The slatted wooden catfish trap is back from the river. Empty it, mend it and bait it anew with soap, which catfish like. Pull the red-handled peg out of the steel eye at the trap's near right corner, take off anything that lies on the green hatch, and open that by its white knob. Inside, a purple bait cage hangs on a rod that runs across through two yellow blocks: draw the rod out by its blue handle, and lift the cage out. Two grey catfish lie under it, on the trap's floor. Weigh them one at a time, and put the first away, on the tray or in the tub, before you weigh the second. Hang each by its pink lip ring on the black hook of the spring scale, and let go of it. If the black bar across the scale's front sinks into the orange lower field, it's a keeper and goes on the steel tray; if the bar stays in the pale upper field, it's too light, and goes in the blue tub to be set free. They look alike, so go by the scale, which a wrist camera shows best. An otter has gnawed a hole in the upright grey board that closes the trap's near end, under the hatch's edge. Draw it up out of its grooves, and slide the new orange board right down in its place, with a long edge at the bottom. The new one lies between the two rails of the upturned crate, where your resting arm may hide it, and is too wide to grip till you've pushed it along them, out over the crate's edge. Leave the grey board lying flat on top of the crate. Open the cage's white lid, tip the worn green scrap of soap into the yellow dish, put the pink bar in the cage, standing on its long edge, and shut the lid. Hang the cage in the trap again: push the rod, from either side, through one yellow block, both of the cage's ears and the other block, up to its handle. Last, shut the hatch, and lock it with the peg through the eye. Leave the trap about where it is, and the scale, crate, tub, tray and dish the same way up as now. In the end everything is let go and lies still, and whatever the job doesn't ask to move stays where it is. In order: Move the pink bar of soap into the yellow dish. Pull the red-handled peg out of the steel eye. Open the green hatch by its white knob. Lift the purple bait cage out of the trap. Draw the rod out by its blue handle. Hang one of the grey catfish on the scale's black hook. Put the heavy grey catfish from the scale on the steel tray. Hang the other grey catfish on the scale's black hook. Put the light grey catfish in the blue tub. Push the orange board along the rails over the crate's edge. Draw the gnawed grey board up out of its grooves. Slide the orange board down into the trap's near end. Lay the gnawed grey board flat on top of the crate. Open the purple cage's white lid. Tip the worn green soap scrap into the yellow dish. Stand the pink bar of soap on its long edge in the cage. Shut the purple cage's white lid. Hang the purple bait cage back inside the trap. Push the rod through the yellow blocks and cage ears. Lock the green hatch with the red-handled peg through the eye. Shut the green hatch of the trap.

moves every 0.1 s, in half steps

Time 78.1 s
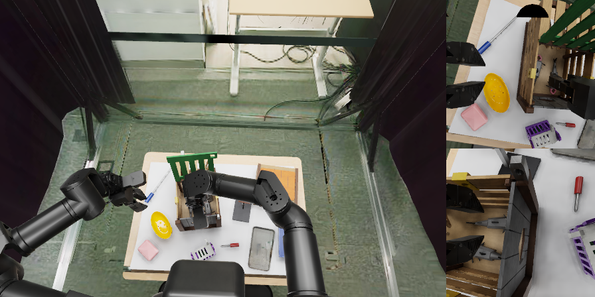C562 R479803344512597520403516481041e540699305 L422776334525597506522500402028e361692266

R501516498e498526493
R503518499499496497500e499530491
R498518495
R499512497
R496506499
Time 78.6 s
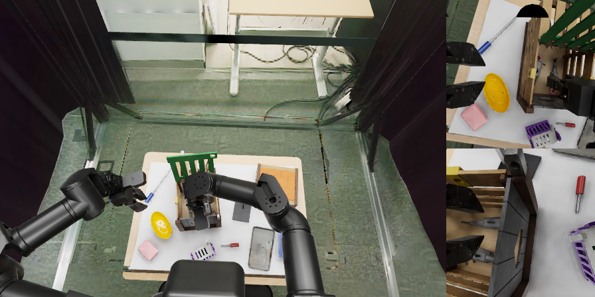C562 R479806344513597520404517479041e540703304 L422776334525597506522500402028e361692266

hold
hold
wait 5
R508526501
R514552501
R516556498
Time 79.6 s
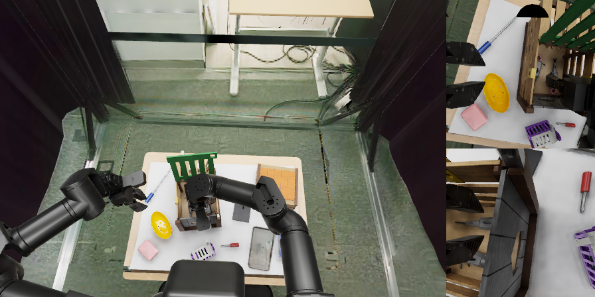C562 R481812345513597521404518479041e538707302 L422776334525597506522500402028e361692266

R507546494
R500536496
R498536493
R494520493497502501460
R498508495497502501460
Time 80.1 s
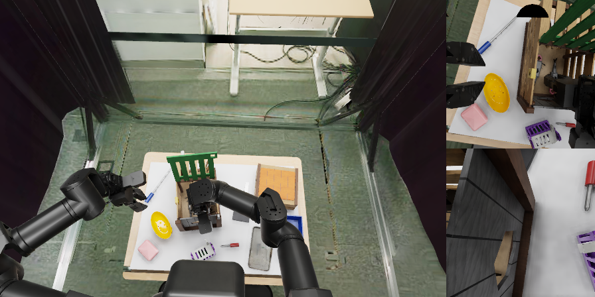C562 R481820344513597521404518478030e538718297 L422776334525597506522500402028e361692266

R496500499497502501470
R497500501498502499471
R499500502500502500471e500492504
R496460500e512478513
R494420500
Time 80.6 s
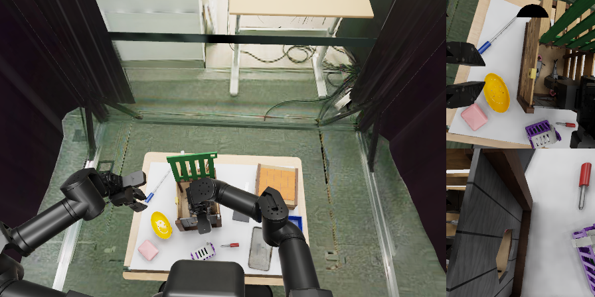C562 R481816343514597520404518479030e539717298 L422776334525597506522500402028e361692266

R484398507
R478396507
R481396505
R489396506
R495396507
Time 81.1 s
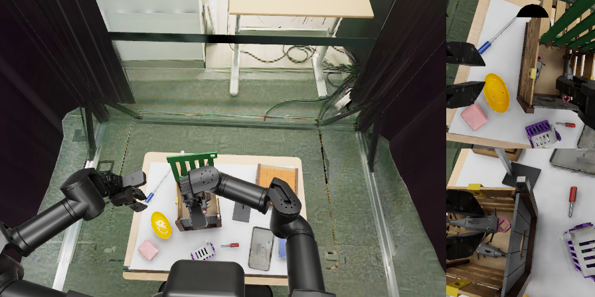C562 R478791342514597520404518479030e545709302 L422776334525597506522500402028e361692266

R495396507
R495436507e509456514
R497476507e503470510
R507496505
hold
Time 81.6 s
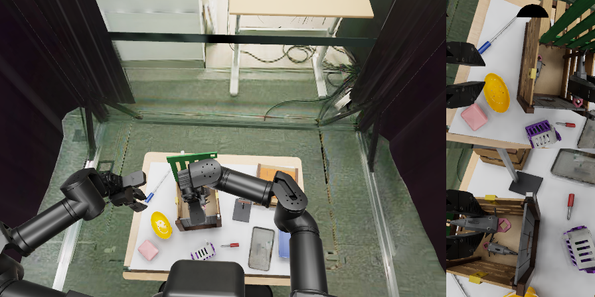C562 R478781343513597521404517479030e548703304 L422776334525597506522500402028e361692266

hold
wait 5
R503492482492512505490
R504484463482526512490
R504482457480530518490
R502482456480530518490e551488501
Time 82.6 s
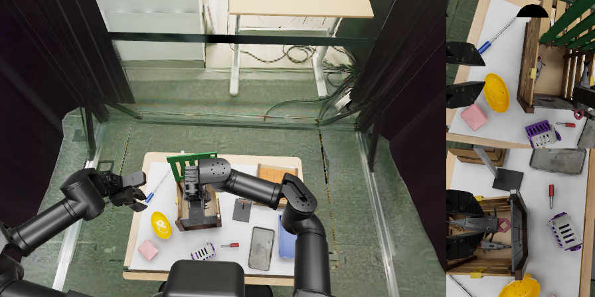C562 R478777336506600507400506496030e554705303 L422776334525597506522500402028e361692266

R503482454479530515490e549478500
R509478461482530512490
R506482457482530514490
R503482454481530516490
R502480456480530518490e554496487
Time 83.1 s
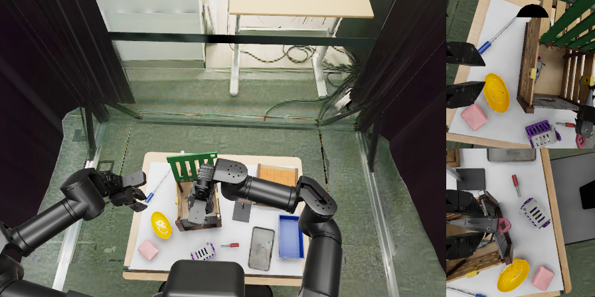C562 R479772324492599489403495524030e567705301 L422776334525597506522500402028e361692266

R502480456480530518490e555492485
R511482461483530515490
R509484461483530515490
R510486463485532518490
R511488466485532518490
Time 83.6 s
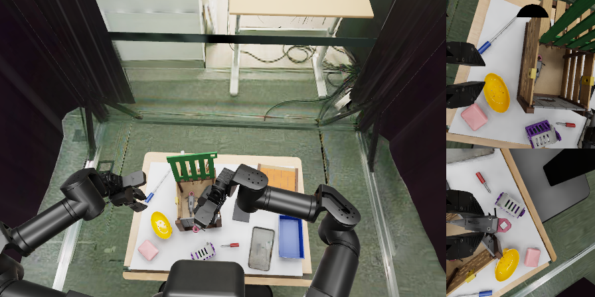C562 R481768314472594479416487552030e582706294 L422776334525597506522500402028e361692266

R517492468485532518490
R515494472486532518490
R520496476489534517490
R524498477489534517490
R527500480489534517490
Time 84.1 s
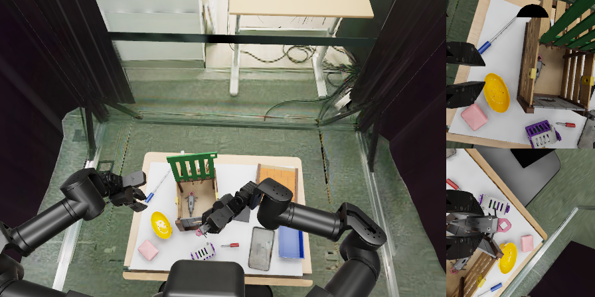C562 R486767308451585481439482577030e597710281 L422776334525597506522500402028e361692266

R530504484492534516490
R533506487492534516490
R535508488492534516490
R536510490493536517490
R536510490493536517490
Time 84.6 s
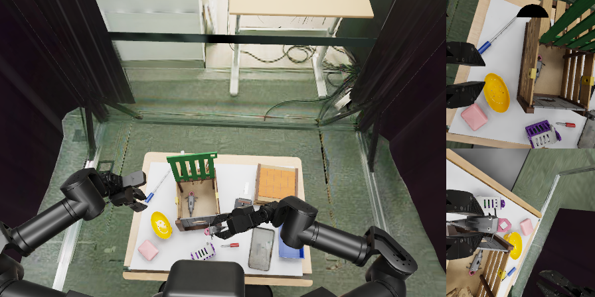C562 R494768306434575494470480593030e610708263 L422776334525597506522500402028e361692266

R537510488492536514490
R536510490494536515490
R531510491494534515490
R531514491494534515490
R528514494496536516490
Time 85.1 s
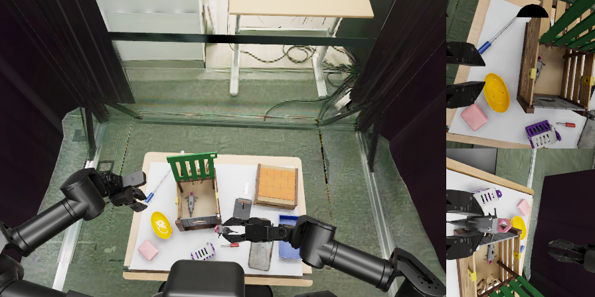C562 R502770306425565516505482598030e619700248 L422776334525597506522500402028e361692266

R529518492495536513490
R525518490493534512490
R522516493495534513490
R521516495497536514490
R519518495495536513490
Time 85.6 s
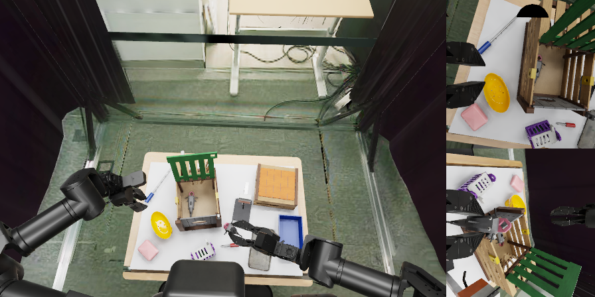C562 R508772307427557538536486592030e621695241 L422776334525597506522500402028e361692266

R517520496496536511490
R513518499498538512490
R510518497498536512490
R509520499498536512490
R507520503500538511490
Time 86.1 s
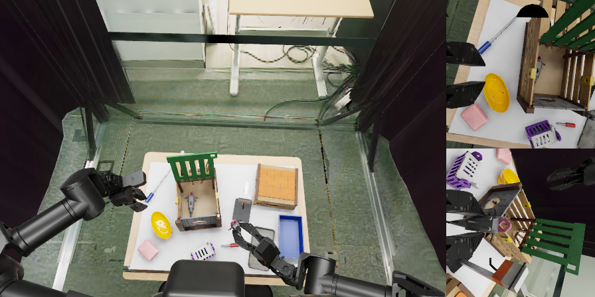C562 R513777309441550564570492571030e620701239 L422776334525597506522500402028e361692266

R503520503500538511490
R503518503498536510490
R504518506501536509490
R504518506501538509490e468572477
R502520505500538511490e463574473
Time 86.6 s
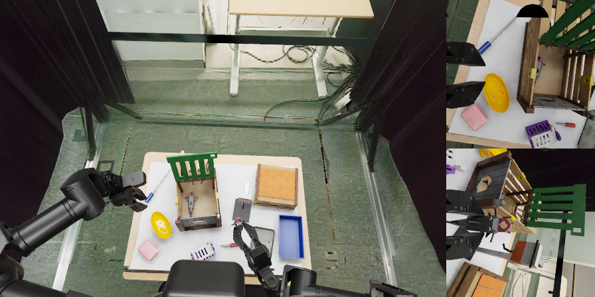C562 R515781312461545580589497545030e614715237 L422776334525597506522500402028e361692266

R505518508500538511490
R505516510501538509490
R501512513502526507490
R498510512502514505490
R503506514501512503490
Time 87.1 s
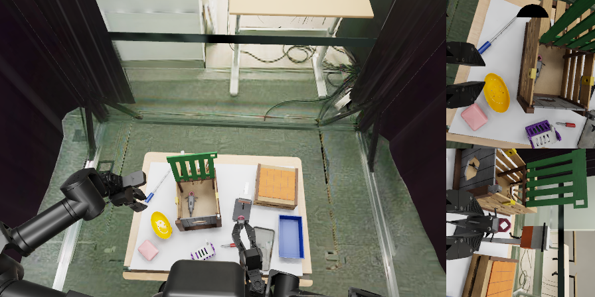C562 R517785315481543588598503519030e605730234 L422776334525597506522500402028e361692266

R499506513501510503490
R501506515501508503490
R502506516501510503490
R502502511501508503490
R500500504
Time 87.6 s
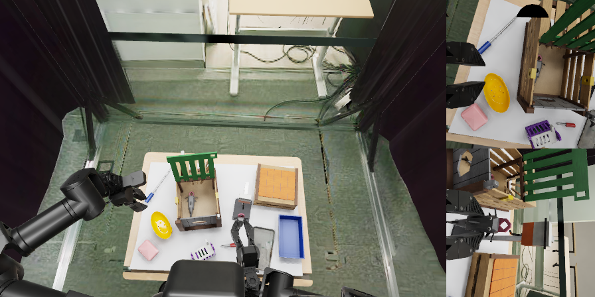C562 R517786317486542590599504513030e601734234 L422776334525597506522500402028e361692266

hold
hold
hold
R503500508
R504500517501500498490
R507502526
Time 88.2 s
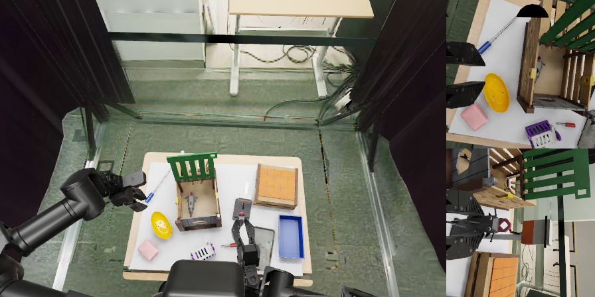C562 R517787318487543589599504513030e601734234 L422776334525597506522500402028e361692266

R506504534
R508512540
R506514539
R506510528
R504512519
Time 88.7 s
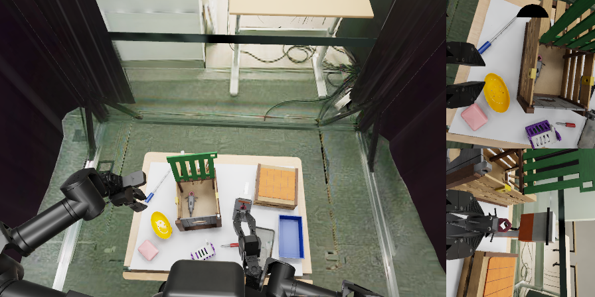C562 R519790327487542590599503513030e600735237 L422776334525597506522500402028e361692266

R501516513
R502516511
R501512509
R501510509
R501512509
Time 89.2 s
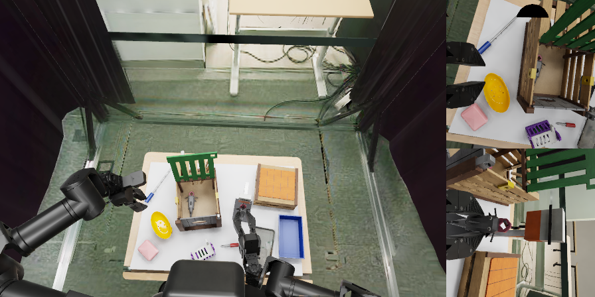C562 R519794328487542590599503513030e599736238 L422776334525597506522500402028e361692266

R501512509
R500508506
R500502506
R499498504
R499498504
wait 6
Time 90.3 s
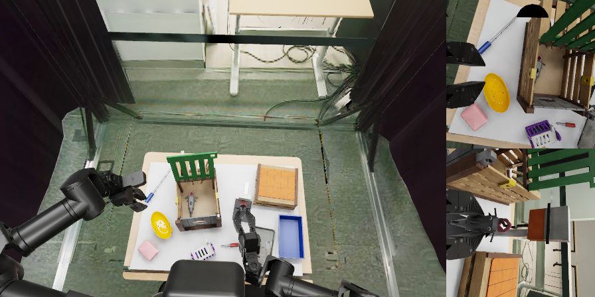C562 R520796330487542590599504513030e598737238 L422776334525597506522500402028e361692266

hold
R500500500500500500516
R500500500500500500516
R500500500500500500513
R501500498500500500506
hold
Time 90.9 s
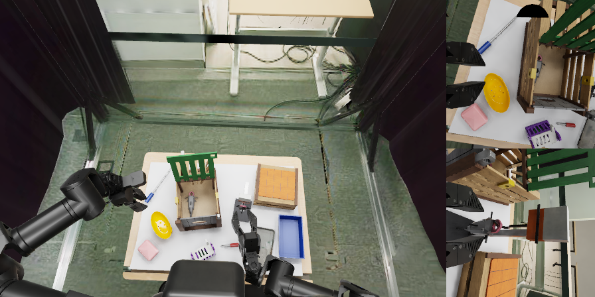C562 R519795330487542590599504513044e598737238 L422776334525597506522500402028e361692266

hold
hold
hold
R502494484
R504490474
